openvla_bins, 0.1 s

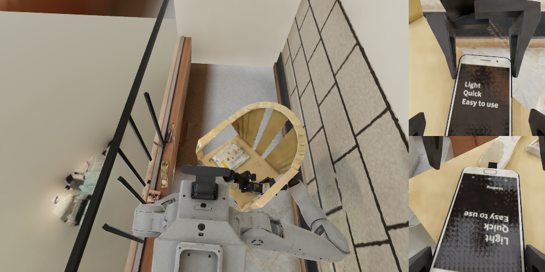R 389 355 1453, -88 22 43, 4 -85 53, 77. L 317 320 1422, 79 36 50, -7 86 -51, 89. Camera 1523, 0 -52 -86

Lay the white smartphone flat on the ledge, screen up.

128 129 128 127 128 128 181 128 128 128 128 128 128 254
